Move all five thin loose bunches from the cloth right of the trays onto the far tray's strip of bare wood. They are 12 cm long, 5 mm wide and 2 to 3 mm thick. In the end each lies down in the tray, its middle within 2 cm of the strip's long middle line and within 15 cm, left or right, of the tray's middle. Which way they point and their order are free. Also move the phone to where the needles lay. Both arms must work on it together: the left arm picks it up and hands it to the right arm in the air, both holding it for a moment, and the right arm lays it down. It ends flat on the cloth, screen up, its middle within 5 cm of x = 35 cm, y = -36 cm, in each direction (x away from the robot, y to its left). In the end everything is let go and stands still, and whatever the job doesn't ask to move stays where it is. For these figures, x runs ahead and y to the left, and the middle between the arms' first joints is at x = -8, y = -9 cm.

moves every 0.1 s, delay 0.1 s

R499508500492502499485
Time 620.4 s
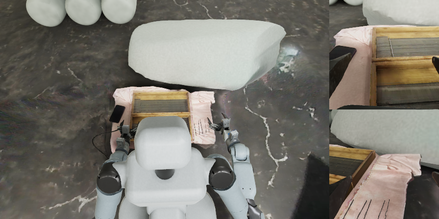C560 R577785403471525592595497530101e592758243 L441790397512528595599499488101e422764233

R498516499485505497485
R494515500484505496474
R491517500484504497482
R492518500484504497474
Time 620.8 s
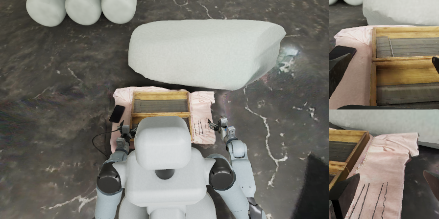C560 R577793402479546586597500524080e595758246 L441790397512528595599499488101e422764233

R493518501483504497482e525499528
R493518501483504497473e564466541
R494518500484504496481
R495514498490501496488
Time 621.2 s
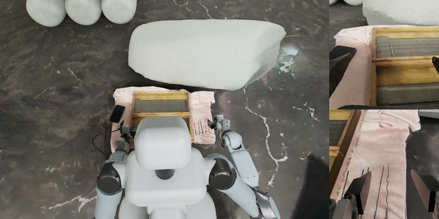C560 R575802402487566574599502515050e609754258 L441790397512528595599499488101e422764233

R495511499491500497482e530474534
R497514499490503498485e530472540
R500511501491502497489
R498510499493501498500
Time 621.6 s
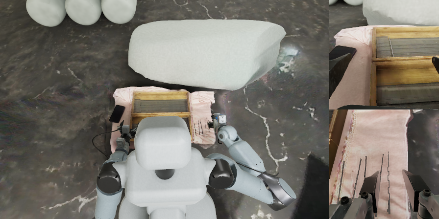C560 R574807401491577563599501512030e623742273 L441790397512528595599499488101e422764233

R500507501494502498484e511487525
R499507500493502498485e512484528
R501507501494501498489
R500507501494501498500
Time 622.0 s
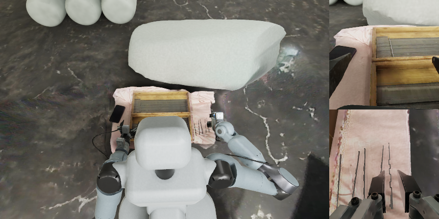C560 R573810400495583556600500509016e627737284 L441790397512528595599499488101e422764233

R500508500493502498500e507488528
R500504502496501499500e508484522
R502501502
hold
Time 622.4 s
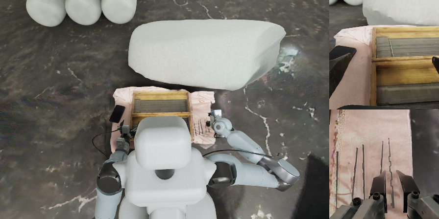C560 R573812400497587550600500508015e629734291 L441790397512528595599499488101e422764233

hold
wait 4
R500508502
R500515503
R499513501e502494509
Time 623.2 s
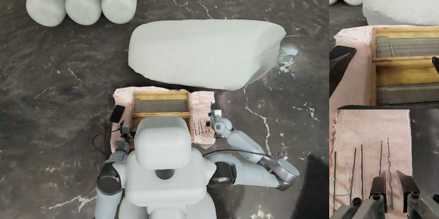C560 R573814401497587550600499508015e630734292 L441790397512528595599499488101e422764233

R500511501500499500500e505488511
R501510502
R501512500
R499509501e502494509
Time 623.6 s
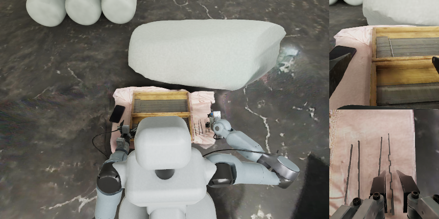C560 R573819401496587550600499509015e630732295 L441790397512528595599499488101e422764233

R500506501e504489511
R501505500
R500507500
R500508500
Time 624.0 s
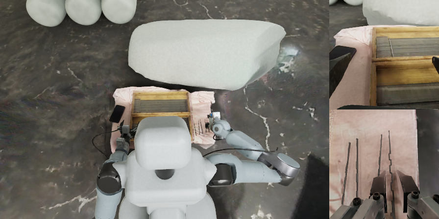C560 R573821402496587550600500509015e631730297 L441790397512528595599499488101e422764233

R500506500e501494508
R500504499e502493508
R501504497
R501504497
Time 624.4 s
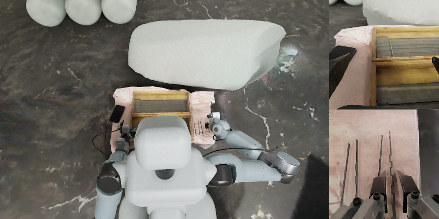C560 R572822402496586551600500509014e631729299 L441790397512528595599499488101e422764233

R501504497
R501504497
R501503497
R501503497
R501504497
R501504497
R501504497499500499485
R501504497499500499485
R501504497499500499492
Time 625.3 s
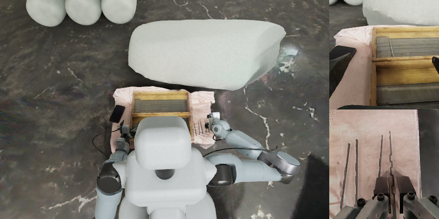C560 R572822402496586550600500509006e631729299 L441790397512528595599499488101e422764233

R501503498
R501496498e504488506
R501489498e505482506
R500472501
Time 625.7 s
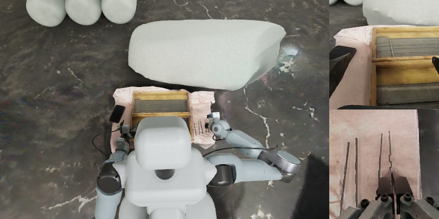C560 R573822402497587549600499508003e632727300 L441790397512528595599499488101e422764233

R496457505
R496467507
R497485505
R498497501
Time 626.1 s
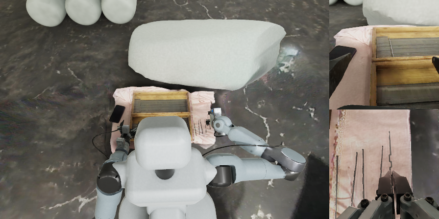C560 R573811402497587549600499508003e633721301 L441790397512528595599499488101e422764233

R499498501
R499498501
R499498501
R499498501
R499498501
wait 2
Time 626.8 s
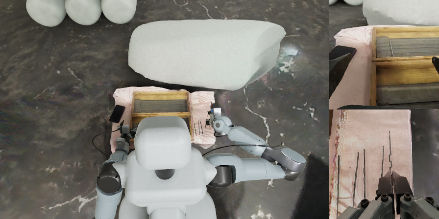C560 R572811402497587549600499509003e633722301 L441790397512528595599499488101e422764233

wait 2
R494500506500495500497
R487499513500489499497
R484499518501487498497
R482500520501488498497
R481501520500488498497e496497527
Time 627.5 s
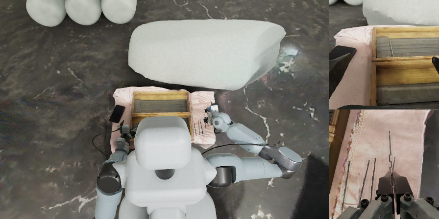C560 R566810408491586550597497524003e632724305 L441790397512528595599499488101e422764233

R481500521501487498497e497484533
R484499521501487497497
R484500520501488497497
R482500521501487497497
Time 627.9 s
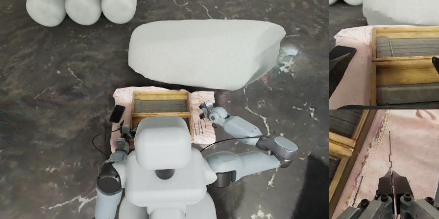C560 R558809417484586549591494541003e630721316 L441790397512528595599499488101e422764233

R483501520500487497497e491483533
R484501521500488497497
R484500522501488497497
R484501521501488497497
